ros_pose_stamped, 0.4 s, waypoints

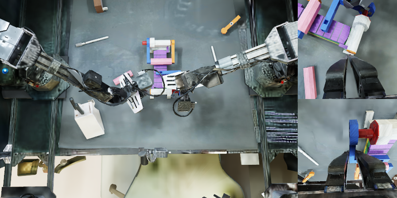R -31 -91 70, 25 0 -97, -1 100 0, 12. L -81 46 67, 20 -58 -79, -91 -40 6, 0. Camera -291 28 1039, 18 1 -98, -1 -100 -1
right_pose: {position: {x: -0.0307, y: -0.0906, z: 0.0701}, orientation: {x: -0.005, y: 0.992, z: 0.000, w: 0.128}}
right_gripper: {position: 0.0115}
left_pose: {position: {x: -0.0810, y: 0.0460, z: 0.0666}, orientation: {x: 0.796, y: -0.509, z: 0.257, w: 0.202}}
left_gripper: {position: 0.0000}

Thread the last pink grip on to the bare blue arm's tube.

right_pose: {position: {x: -0.0297, y: -0.0821, z: 0.0703}, orientation: {x: 0.002, y: 0.992, z: -0.001, w: 0.128}}
right_gripper: {position: 0.0000}
left_pose: {position: {x: -0.0812, y: 0.0462, z: 0.0665}, orientation: {x: 0.796, y: -0.509, z: 0.257, w: 0.202}}
